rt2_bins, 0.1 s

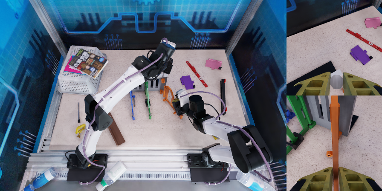R 304 -159 95, 73 46 -51, 54 -84 0, 6. L 412 -91 308, 71 -34 -62, -44 -90 -2, 13. Camera -151 12 970, 49 1 -87, 0 -100 -1

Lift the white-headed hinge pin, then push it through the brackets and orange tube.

0 128 128 128 128 127 128 255 128 128 128 128 128 128 255
